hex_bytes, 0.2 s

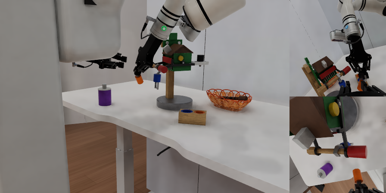R -23 120 842, -45 82 35, 21 47 -86, 10. L -80 97 887, 97 18 -13, -20 43 -88, 31. Camera 282, 0 24 97, 100 0 0

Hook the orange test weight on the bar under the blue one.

7D27A68217F67E788EFFF76E8578048587FA803870
